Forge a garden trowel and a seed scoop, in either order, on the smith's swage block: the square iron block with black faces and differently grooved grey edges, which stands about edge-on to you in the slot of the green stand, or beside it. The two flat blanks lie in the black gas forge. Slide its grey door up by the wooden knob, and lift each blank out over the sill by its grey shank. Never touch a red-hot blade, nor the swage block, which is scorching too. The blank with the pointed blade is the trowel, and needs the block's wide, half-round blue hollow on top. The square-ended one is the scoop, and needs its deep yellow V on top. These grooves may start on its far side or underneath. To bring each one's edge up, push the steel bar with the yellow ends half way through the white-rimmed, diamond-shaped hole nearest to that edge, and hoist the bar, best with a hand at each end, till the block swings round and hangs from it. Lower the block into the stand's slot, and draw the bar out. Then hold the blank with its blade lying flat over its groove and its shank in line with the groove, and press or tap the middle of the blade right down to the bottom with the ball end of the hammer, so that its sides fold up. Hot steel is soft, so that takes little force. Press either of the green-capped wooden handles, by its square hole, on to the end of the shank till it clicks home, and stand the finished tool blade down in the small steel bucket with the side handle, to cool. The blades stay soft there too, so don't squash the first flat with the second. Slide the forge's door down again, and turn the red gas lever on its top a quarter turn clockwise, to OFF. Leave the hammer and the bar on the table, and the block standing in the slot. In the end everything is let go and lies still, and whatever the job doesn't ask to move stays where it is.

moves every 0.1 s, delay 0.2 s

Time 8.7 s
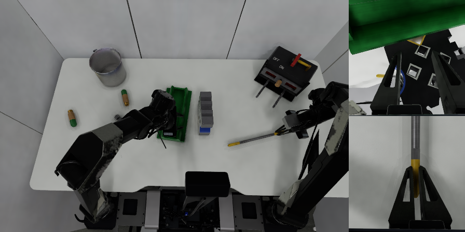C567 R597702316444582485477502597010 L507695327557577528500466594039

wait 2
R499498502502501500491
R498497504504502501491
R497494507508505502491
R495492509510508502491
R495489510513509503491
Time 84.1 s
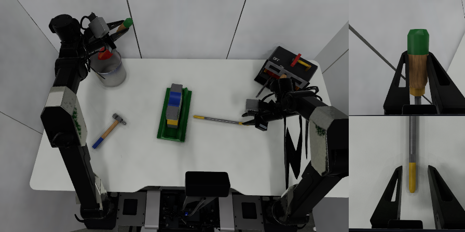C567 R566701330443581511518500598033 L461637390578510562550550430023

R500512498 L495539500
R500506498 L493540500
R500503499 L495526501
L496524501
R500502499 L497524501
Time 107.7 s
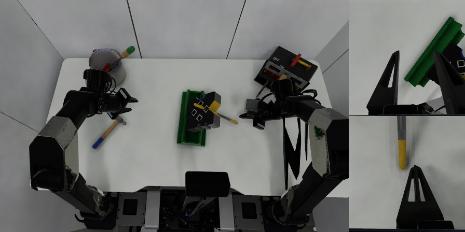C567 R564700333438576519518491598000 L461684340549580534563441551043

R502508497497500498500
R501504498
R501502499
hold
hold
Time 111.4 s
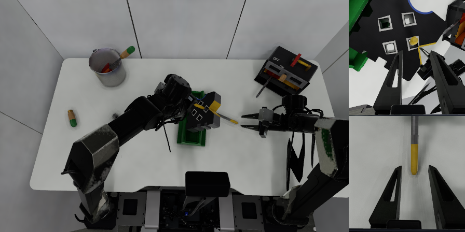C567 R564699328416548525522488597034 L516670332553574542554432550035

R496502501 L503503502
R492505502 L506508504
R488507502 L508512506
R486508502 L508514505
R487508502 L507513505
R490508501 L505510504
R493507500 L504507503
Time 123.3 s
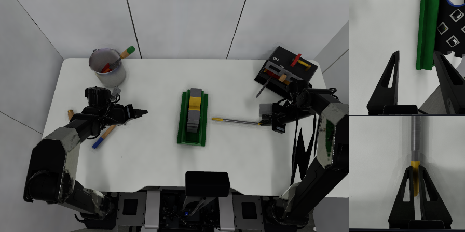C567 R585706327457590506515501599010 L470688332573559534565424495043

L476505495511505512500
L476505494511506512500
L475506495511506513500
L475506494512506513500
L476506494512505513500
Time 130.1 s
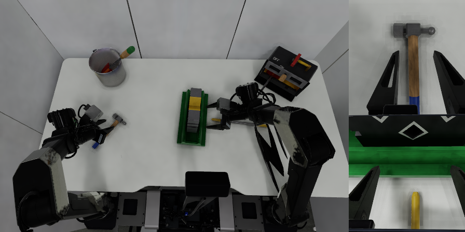C567 R531703335416553510512501599087 L436697326544571556579500439043

R491502501
R487502501
R485501502500501500500
R483500503
R477499504
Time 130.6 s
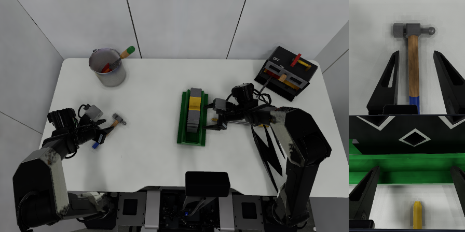C567 R528704335416553510514503599087 L436697326544571556579500439043

R472499504503499501500
R500500500500500500500
R500500500500500500500
R502500501
R502499500
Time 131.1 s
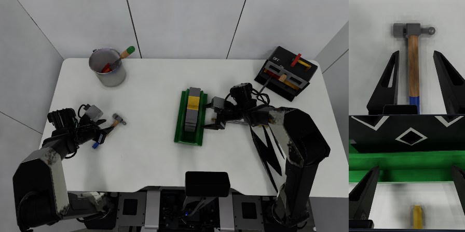C567 R527704336417554511517505598088 L436697326544571556579500439043

R503499500
R502499500
R505498500500500500460
R508498499500500500460
R511497490500501501460
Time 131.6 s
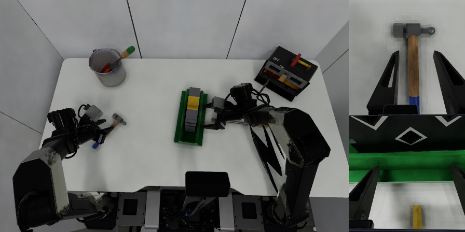C567 R527704336417554511517505598081 L436697326544571556579500439043

R511495481501501502460
R506495470502500503469
R501495464502500504484
R498496462502499503500
R494498462502499503500
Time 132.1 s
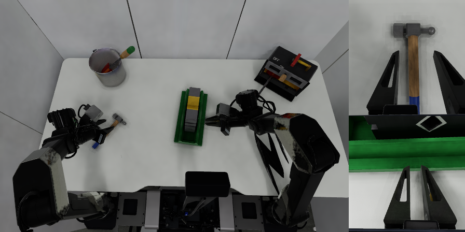C567 R530704328415552513518504598014 L436697326544571556579500439043

R491498463503499503500
R493499471502499502500
R491499482
R488500490501500501500
R487499494
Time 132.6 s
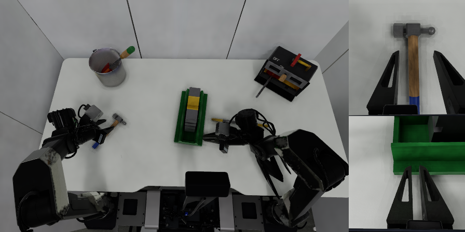C567 R526703313413548514517502599012 L436697326544571556579500439043

R490499497
R490499500
R489498502500502501500
R487498502501504501500
R483498501502505500500
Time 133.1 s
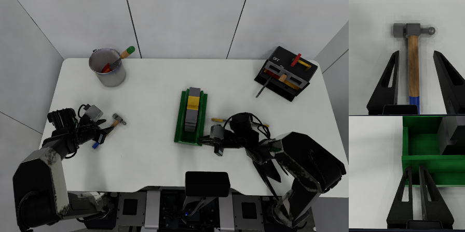C567 R522703311413547514518502598012 L436697326544571556579500439043

R481499500502505500500
R500500500500500500500
R500500500500500500500
R507501501
R506500502
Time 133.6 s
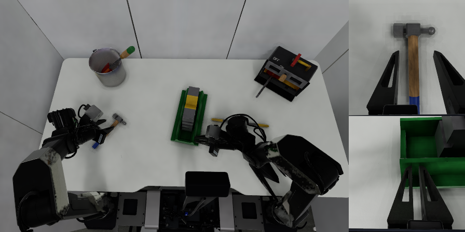C567 R519702312414547521524502597012 L436697326544571556579500439043

R505499502
R502499501
R501499501
hold
R501500500
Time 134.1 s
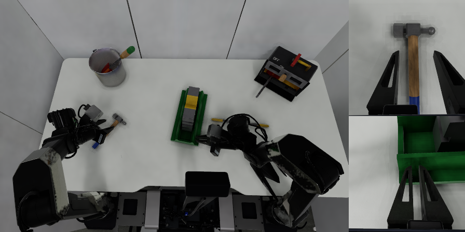C567 R520703312415547521526503597012 L436697326544571556579500439043

R501500499501499501500
R500502499501497501500
R499503499501497500500
R497501501
R495498501
R494495502
R493494501
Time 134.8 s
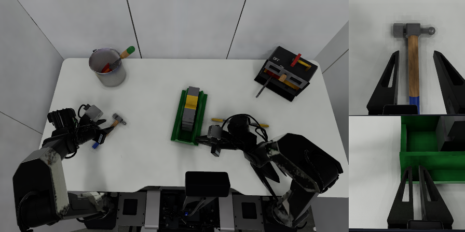C567 R520703312414547519523502597012 L436697326544571556579500439043

R492494501
R492494501
R491495500501501501500
R489494501
R488494501503501502500
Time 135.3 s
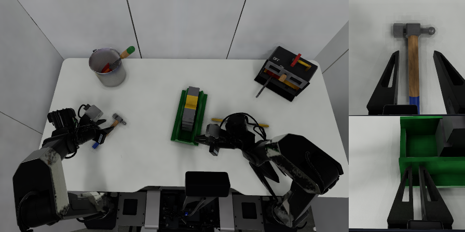C567 R519702312415548519524503597012 L436697326544571556579500439043

R488494501503500502500
R490495500503499502500
R491496499
R492496500
R492496500
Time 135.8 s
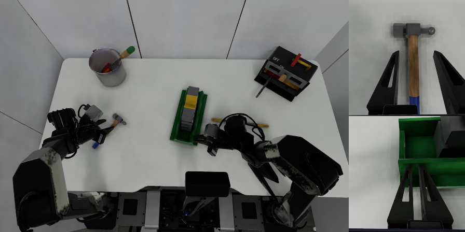C567 R517702312415548522527503596012 L436697326544571556579500439043

R492496500
R492496500
R492496500
R492496500
R492496500
R492496500
R490496500502500501500
R488496500
R486497500502501501500
R484497500501502502500
R483498500501503501500
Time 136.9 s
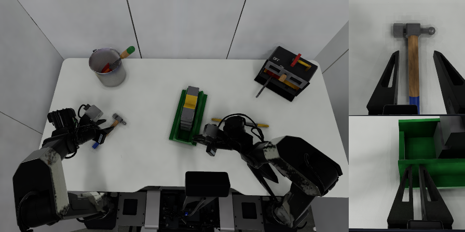C567 R516701312416548524529502596012 L436697326544571556579500439043

R483499500502503501500
R483500500501502501500
R484501500501502500500
R484502500501503500500
R484503500500503500500
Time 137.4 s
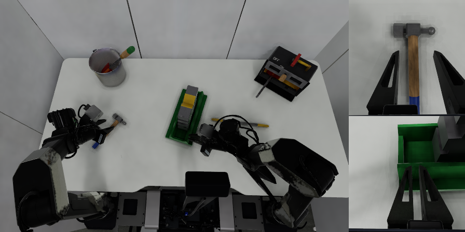C567 R512700314417546531536501593012 L436697326544571556579500439043

R500500500500500500500
R500500500500500500500
R508501504499504500500
R504500502
R502500499
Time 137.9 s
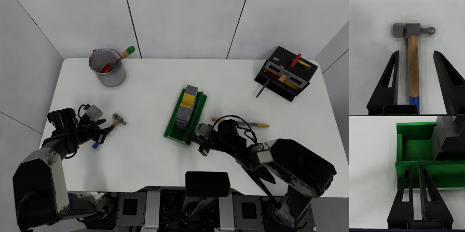C567 R512700314418547534539501592012 L436697326544571556579500439043

hold
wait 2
R500500499
R500501498500499500500
R500504496500498500500
R500507495500497500500
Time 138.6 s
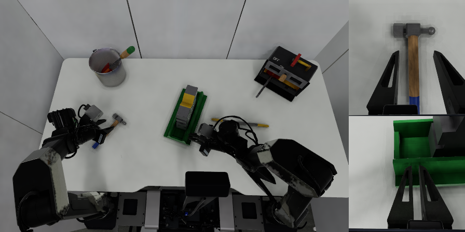C567 R513701314419547534540502592012 L436697326544571556579500439043

R500507495500497500500
R499507497
R497504500
R495501501
R494499501
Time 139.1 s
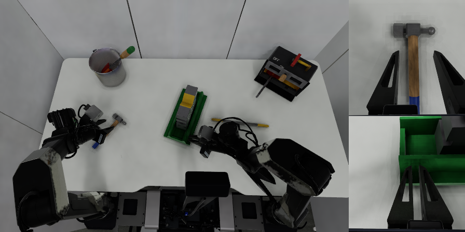C567 R512702313417546532537502593012 L436697326544571556579500439043

R492497501
R492498502
R492498502
R491498502501501500500
R489499502501502500500
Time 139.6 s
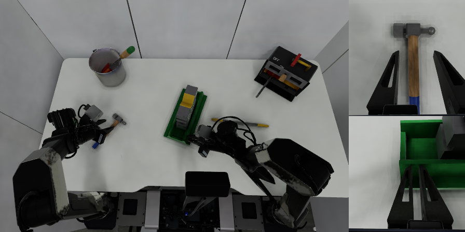C567 R511701313417547531536502593012 L436697326544571556579500439043

R487499503501502501500
R487500503501502501500
R486500502501502500500
R486501502501502500500
R487502502501502500500
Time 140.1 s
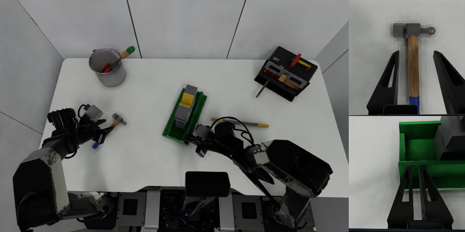C567 R509701314419547535541502591012 L436697326544571556579500439043

R487503502501502500500
R488503501
R489504501500501500500
R491505500
R493505499
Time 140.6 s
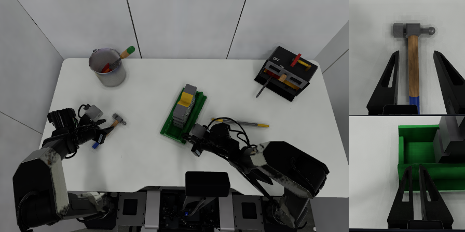C567 R506700315421546540546501589012 L436697326544571556579500439043

R501505495
R509504491
R519503499
R527500510
R526498527500502499500
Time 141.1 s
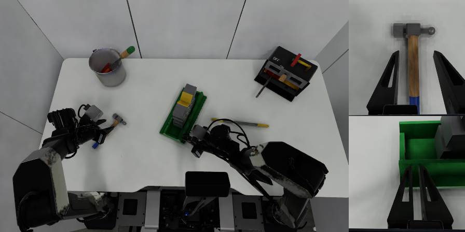C567 R508701314421546540545501589012 L436697326544571556579500439043

R522499533
R518498537499501498500
R511499526
R512500526
R513502528
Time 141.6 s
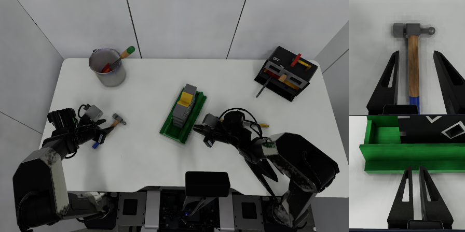C567 R519700325422548539545501589012 L436697326544571556579500439043

R519502538500502498500
R512502526
R511500525
R513501528499500499500
R517502534
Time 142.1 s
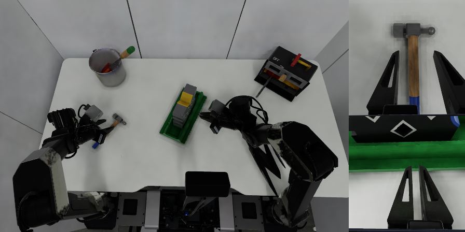C567 R525700337423550539546500589012 L436697326544571556579500439043

R512501525
R508502520499500499500
R506502519
R505502519
R504503516
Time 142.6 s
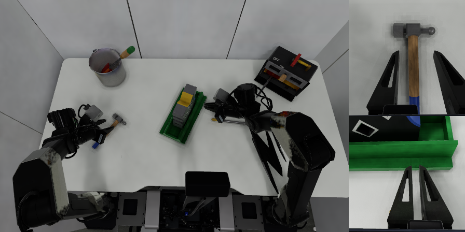C567 R530700347423551539545501589012 L436697326544571556579500439043

R503503512
R503503510500501499500
R502502507
R499503506
R497504506
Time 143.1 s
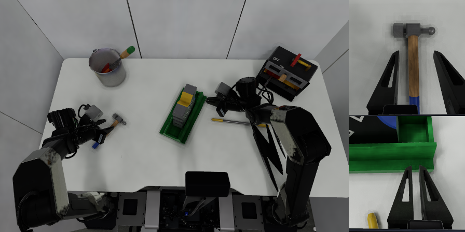C567 R532701353424552539546501589012 L436697326544571556579500439043

R496506506
R496505505
R497503503
R498502501
R498501500
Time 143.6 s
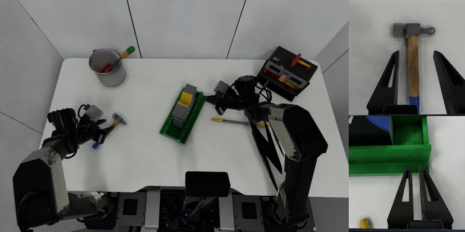C567 R532702355424552539546501589012 L436697326544571556579500439043

R498501500
R498501500
R498501500
hold
hold
hold
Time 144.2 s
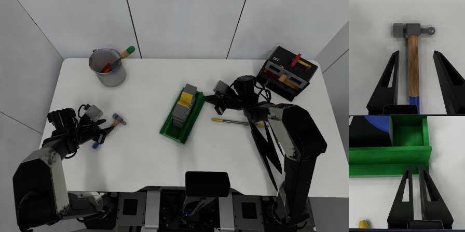C567 R531702356424552539546500589012 L436697326544571556579500439043

hold
R498501500499499500500
R497502501
R494503501499499500500
R492504501499498500500
R491502501
R492500502
